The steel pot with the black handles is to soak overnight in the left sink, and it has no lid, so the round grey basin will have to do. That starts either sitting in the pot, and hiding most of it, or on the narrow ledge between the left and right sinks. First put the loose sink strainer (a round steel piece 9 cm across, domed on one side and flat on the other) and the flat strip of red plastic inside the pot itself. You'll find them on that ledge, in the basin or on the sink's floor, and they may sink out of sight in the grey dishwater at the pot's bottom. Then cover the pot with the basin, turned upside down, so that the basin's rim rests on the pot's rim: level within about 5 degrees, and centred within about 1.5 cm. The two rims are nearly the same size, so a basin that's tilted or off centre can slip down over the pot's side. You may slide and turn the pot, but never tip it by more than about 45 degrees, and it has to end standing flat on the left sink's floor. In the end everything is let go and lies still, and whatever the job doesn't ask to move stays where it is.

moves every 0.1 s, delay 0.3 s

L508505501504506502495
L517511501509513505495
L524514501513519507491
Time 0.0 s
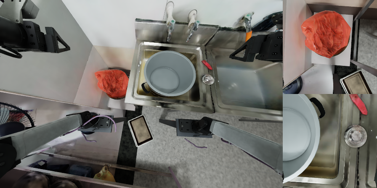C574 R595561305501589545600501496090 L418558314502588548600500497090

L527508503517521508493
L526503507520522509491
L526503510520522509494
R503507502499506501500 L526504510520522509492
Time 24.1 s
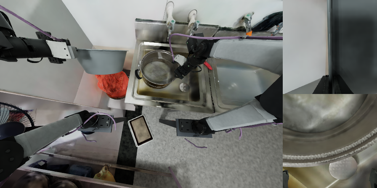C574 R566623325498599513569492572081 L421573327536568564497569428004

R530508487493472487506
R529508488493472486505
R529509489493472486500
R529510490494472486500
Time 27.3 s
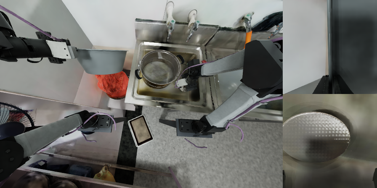C574 R594655317531595511477496597087 L421573327536568564497569428004

R500500498
R500500498
hold
hold
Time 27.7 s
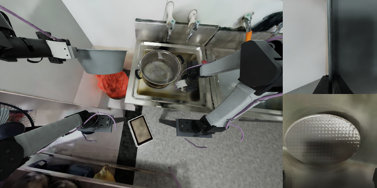C574 R595657315533594508477499597087 L421573327536568564497569428004

hold
hold
hold
R494504498498501506500
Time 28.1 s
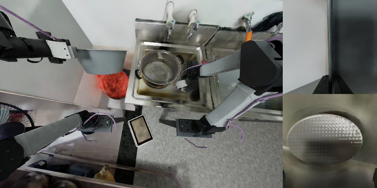C574 R595657315533594507477500597087 L421573327536568564497569428004

R488509495496501512500
R483512494494502517500
R480514495494503520500
R483515499496502516500
R486516500498501511500
R490517501500500507500
R493516504502500505500
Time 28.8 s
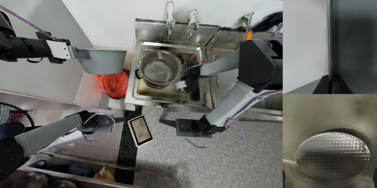C574 R592660312522598501479503598087 L421573327536568564497569428004

R495512508503500504500
R495510508503500503500
R497506508503500502500
R498503508503500501500
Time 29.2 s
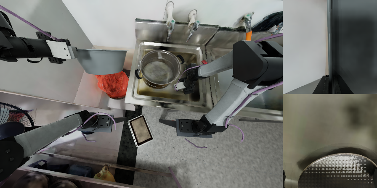C574 R590666311516599498479506598087 L421573327536568564497569428004

R502501509504500498500
R505500509505500494500
R508500509505499491500
R511501508505499490500
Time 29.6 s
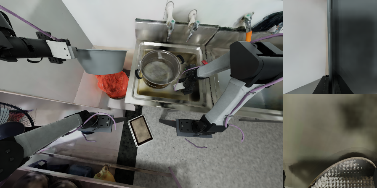C574 R590668311516599498479505598087 L421573327536568564497569428004

R509501505504499490500
R509501503503499491500
R505501503503499494500
R503501502502500496500
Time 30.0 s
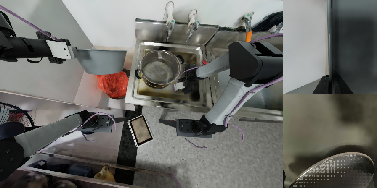C574 R593667313524597502479503598087 L421573327536568564497569428004

R501501502
R499501502
R499501502501500500460
R498501502501500500460
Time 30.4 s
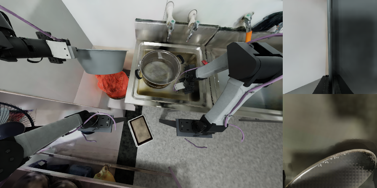C574 R595667313529595504479503598087 L421573327536568564497569428004

R498501501501500500460
R496505494498500502460
R496508491497500503460
R495512482493500505468
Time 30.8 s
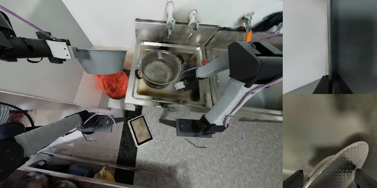C574 R596665315533594507478501598047 L421573327536568564497569428004

R495513481493501506470
R495513481493501506470
R495513481493501506470
R494510481493501506490
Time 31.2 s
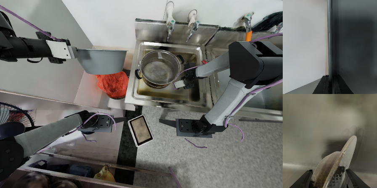C574 R596663318535593511477497597032 L421573327536568564497569428004

R494507481493501507490
R493505480492501507490
R493504478492501508472
R490491475489502513475
R487478467485502517480
R488463469486502515481
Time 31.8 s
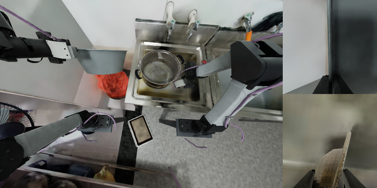C574 R596661321535593514477494597024 L421573327536568564497569428004

R490448483493501510481
R493441495498500507490
R495441499499500505490
R495440499499504504490
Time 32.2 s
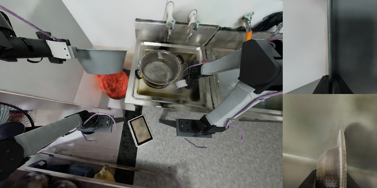C574 R594656314525597503480502598020 L421573327536568564497569428004

R494438497499507503490
R490435494499512503490
R488433492499517503490
R489451491499514503490
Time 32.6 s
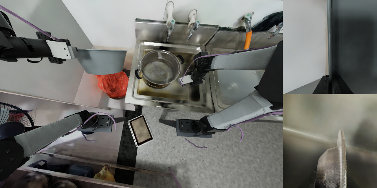C574 R593640314523597503480502598020 L421573327536568564497569428004

R492470490498510502490
R496486489498506502490
R496490493499504502490
R496490499501503502490
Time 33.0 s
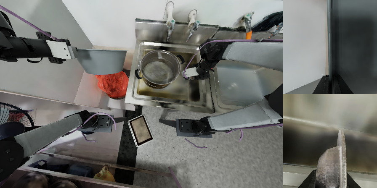C574 R591624315523597501491501600020 L421573327536568564497569428004

R496490501502502502490
R497490503503501502490
R497491504503501502490
R498494504503500502490
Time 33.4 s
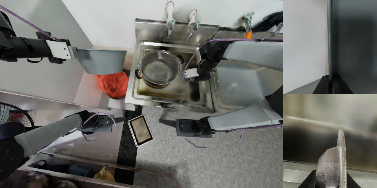C574 R590623312523597496495505600020 L421573327536568564497569428004

R499497503
hold
hold
hold
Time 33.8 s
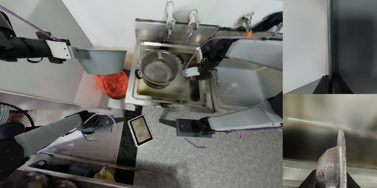C574 R590621313521598498496503600020 L421573327536568564497569428004

hold
R487499505501504501490
R472497510501509502490
R462496514502512503490
R458501513500515504490
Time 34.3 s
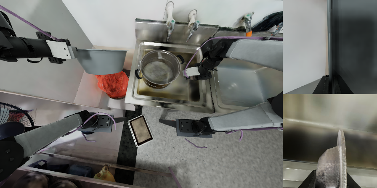C574 R589620313520598498496502600020 L421573327536568564497569428004

R460508508498518504490
R462511505496519504490
R461513506497519504490
R460516508497520504490
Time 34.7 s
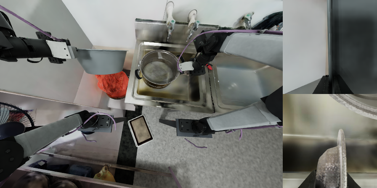C574 R578617320517598504503496600020 L421573327536568564497569428004

R461518508498519503490
R462525507498520503490
R463529506498520503490
R466532507498519504490
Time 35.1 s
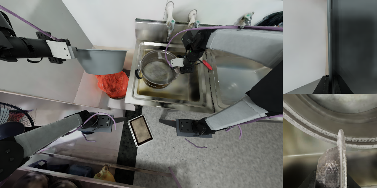C574 R565618324513599502519495598020 L421573327536568564497569428004

R466535510499519504490
R466537512500519504490
R467538512501518504490
R467541513501518504490
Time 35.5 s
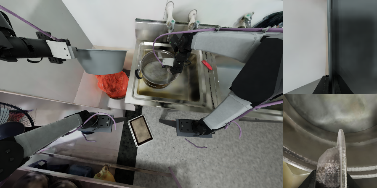C574 R554624326511599499534497594020 L421573327536568564497569428004

R468542513500518504490
R469542514501518505490
R470543514500518505490
R470544513500517505490
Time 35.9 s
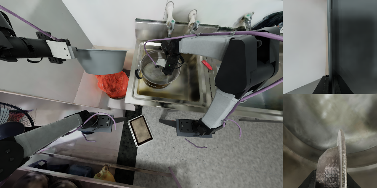C574 R544633329507600498548498588020 L421573327536568564497569428004

R471544514500517504490
R480547508500512503490
R489549504500508502490
R495545501499505501490
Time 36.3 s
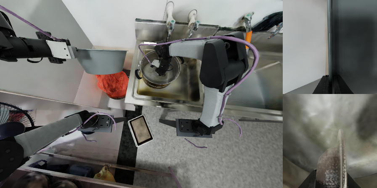C574 R536644334503600498561500579020 L421573327536568564497569428004

R498542500499503500490
R499534498
R499527499
R499520499500501500540
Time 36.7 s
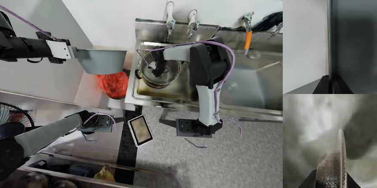C574 R532654336501600499567500574020 L421573327536568564497569428004

R500518497499501500540
R500516495499501500540
R500515493498501500514
R500510491498501499509
